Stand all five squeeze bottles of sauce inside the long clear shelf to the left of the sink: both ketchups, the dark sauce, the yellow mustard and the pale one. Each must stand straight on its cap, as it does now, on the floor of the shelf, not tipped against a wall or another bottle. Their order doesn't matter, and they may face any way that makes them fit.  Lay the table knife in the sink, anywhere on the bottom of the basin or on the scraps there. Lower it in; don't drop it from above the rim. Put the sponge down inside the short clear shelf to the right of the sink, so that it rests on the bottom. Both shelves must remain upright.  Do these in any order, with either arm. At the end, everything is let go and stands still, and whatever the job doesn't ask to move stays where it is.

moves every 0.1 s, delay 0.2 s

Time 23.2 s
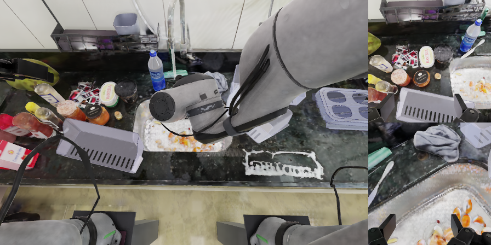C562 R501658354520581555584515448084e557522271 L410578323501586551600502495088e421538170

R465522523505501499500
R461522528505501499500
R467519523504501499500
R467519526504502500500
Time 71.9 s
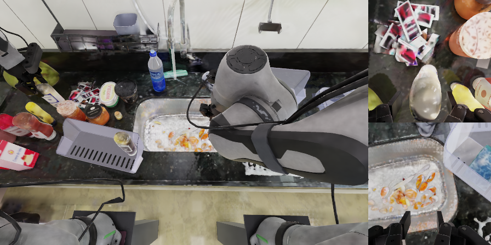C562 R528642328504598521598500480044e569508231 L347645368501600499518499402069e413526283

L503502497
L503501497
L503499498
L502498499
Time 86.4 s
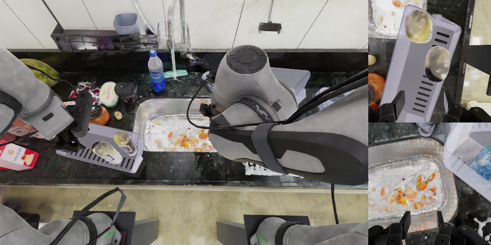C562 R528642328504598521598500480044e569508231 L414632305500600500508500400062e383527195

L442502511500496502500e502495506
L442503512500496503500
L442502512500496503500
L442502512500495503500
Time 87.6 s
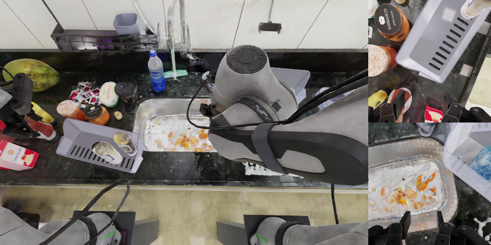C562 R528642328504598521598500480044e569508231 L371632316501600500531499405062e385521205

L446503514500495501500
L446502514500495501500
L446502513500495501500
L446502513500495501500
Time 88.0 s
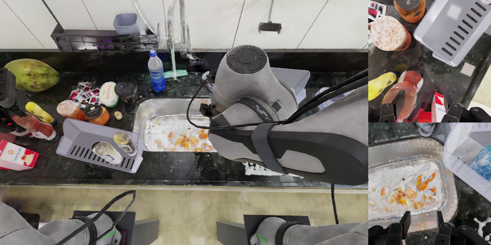C562 R528642328504598521598500480044e569508231 L356632321500600500538499408062e384519214

L446502512500495501500
L448502511500495501500
L452502509500496501500
L459502506500497500500
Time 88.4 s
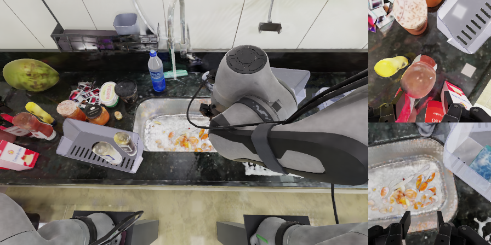C562 R528642328504598521598500480044e569508231 L342632326500600500545500411062e383518223

L466502504
L472503501500499499500
L477504498
L481505496499500499500
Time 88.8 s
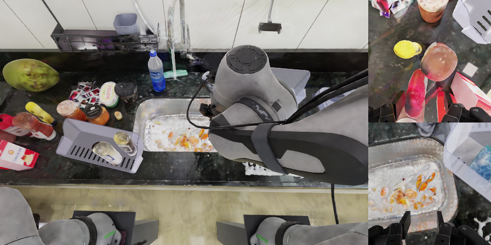C562 R528642328504598521598500480044e569508231 L331631330499600500550501413062e381518229

L484505495499500498500
L486506494
L487506493499500498500
L487507493
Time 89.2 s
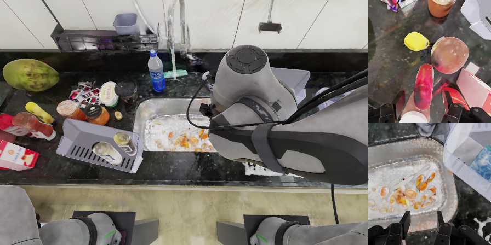C562 R528642328504598521598500480044e569508231 L326631331498600500552502414062e379519232

L489507493
L492508493499501497500
L494508492499501497500
L496508492499501497500
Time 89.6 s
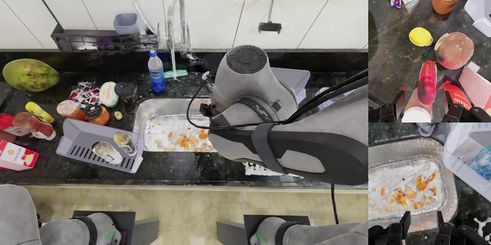C562 R528642328504598521598500480044e569508231 L323630332497600500553502415062e378519233

L496509492499501497500
L497509492499501497500
L497508493500501497500
L497506496
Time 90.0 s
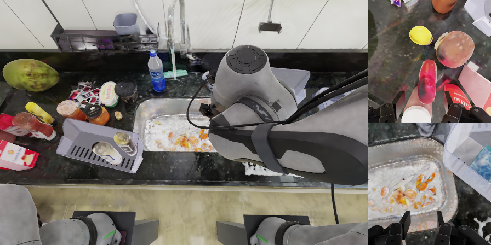C562 R528642328504598521598500480044e569508231 L323631331498600499553501415062e378520233

L497503498
L498500499
hold
L499498499
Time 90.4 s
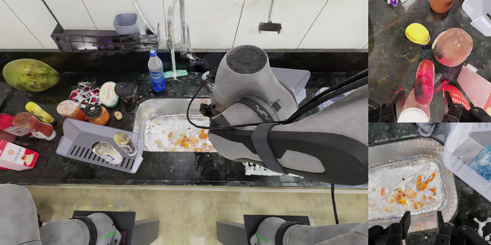C562 R528642328504598521598500480044e569508231 L322633330501600500553499415062e375521232

L500498499
L500498499
hold
hold
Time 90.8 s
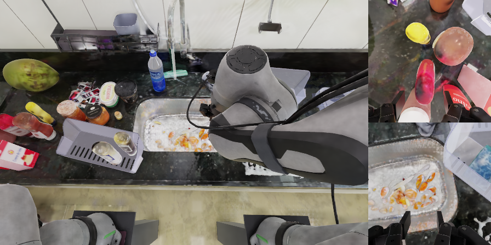C562 R528642328504598521598500480044e569508231 L322633330501600500552500415062e375522231

L500499498
L499499498
L499499498
L499499498
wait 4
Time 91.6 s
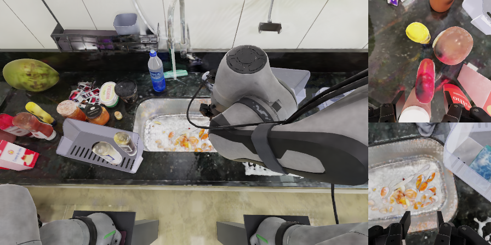C562 R528642328504598521598500480044e569508231 L322632330500600500552500415062e375521232

hold
L502502500
L501508500500504500500
L501514500500507500500
L501522501500508499500
L501526502501507499500
L501527505502505498500
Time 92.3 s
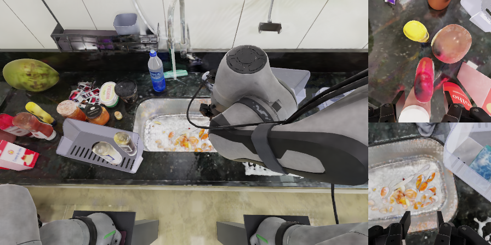C562 R528642328504598521598500480044e569508231 L322633329499600498550499413062e375521232

L501522508503504498500
L501520509504503498500
L500518509504502499500
L500518509504502499500
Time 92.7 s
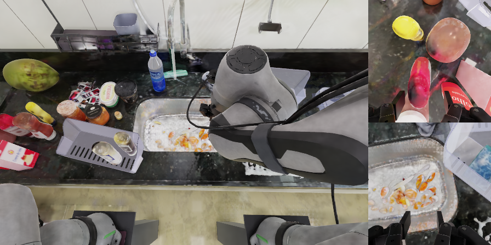C562 R528642328504598521598500480044e569508231 L322638328499600496547497412062e373523232

L500518509503502499500
L501518509503501499500
L501518509503501499500
L501515509503500500500
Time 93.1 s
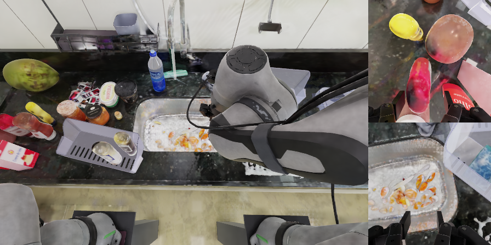C562 R528642328504598521598500480044e569508231 L322641328499600497546498411062e372524232

L501513509503500500500
L501510509503500500500
L501509509503500500500
L501508509503499500500
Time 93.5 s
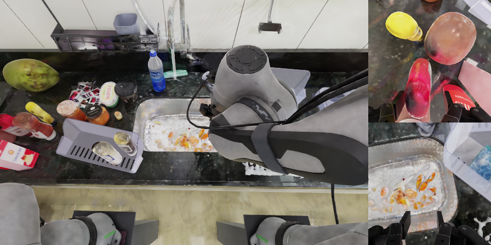C562 R528642328504598521598500480044e569508231 L322643328500600497545497411062e370525232

L501508508503499499500
L501508507
L501506505
L500503503
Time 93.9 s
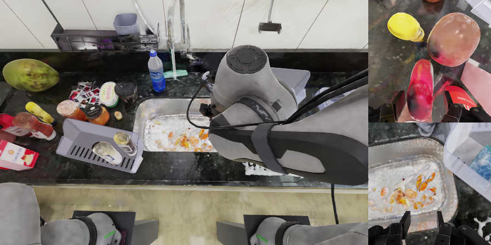C562 R528642328504598521598500480044e569508231 L322644329499600498545499411062e370525233

hold
L499498500
L498497500
L498497500
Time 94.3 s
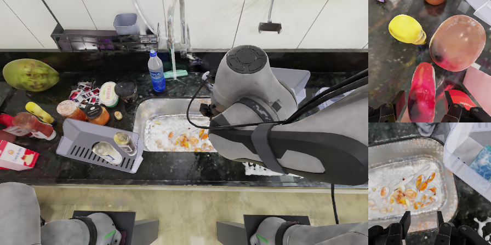C562 R528642328504598521598500480044e569508231 L322646330501600500545499411062e368527232

L498497500
L498497500
L499498499
L499498499
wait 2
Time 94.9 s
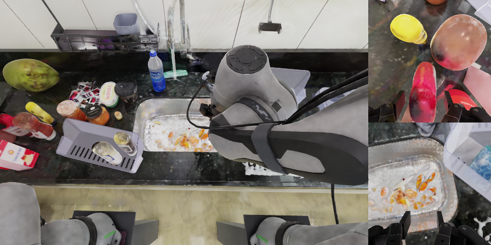C562 R528642328504598521598500480044e569508231 L322646330500600500545500411062e368527232

hold
hold
hold
hold
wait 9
